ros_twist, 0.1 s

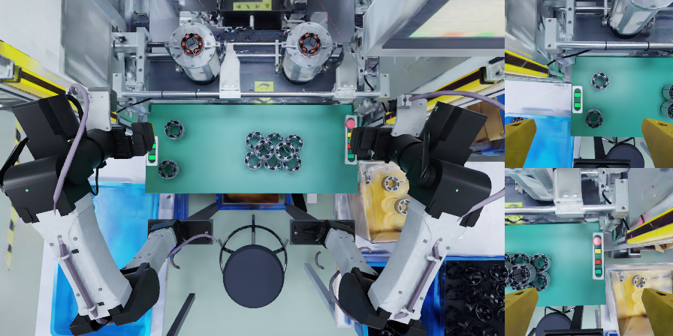R 270 -291 492, 45 -2 -89, -2 -100 1, 94. L 276 281 507, 45 1 -89, 2 -100 0, 94. Camera 169 -4 1078, 5 0 -100, 0 -100 0

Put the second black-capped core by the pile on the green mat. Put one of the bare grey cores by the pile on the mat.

right_twist: {linear: {x: -0.041, y: -0.091, z: -0.100}, angular: {x: 0.05, y: 0.02, z: -0.01}}
right_gripper: {position: 0.094}
left_twist: {linear: {x: 0.000, y: 0.000, z: 0.000}, angular: {x: 0.00, y: 0.00, z: 0.00}}
left_gripper: {position: 0.094}
